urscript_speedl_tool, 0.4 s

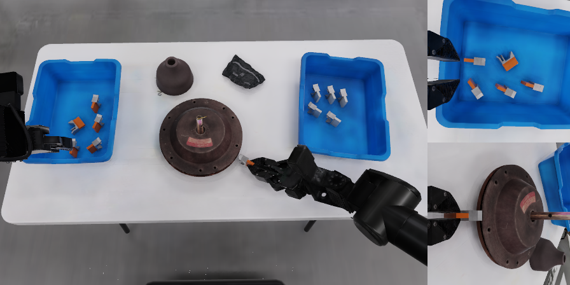R 110 830 268, -69 58 42, 52 0 85, 7. L -377 741 292, 6 96 28, 99 -9 11, 25. Camera 864, 0 93 38, 100 0 0

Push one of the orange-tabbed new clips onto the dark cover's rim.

speedl(in_tool([0.003, -0.001, 0.001, 0.00, 0.00, 0.00]), a=5) # right
rq_move(255) # right
speedl(in_tool([-0.005, -0.026, 0.062, 0.09, -0.10, 0.13]), a=5) # left
rq_move(195) # left
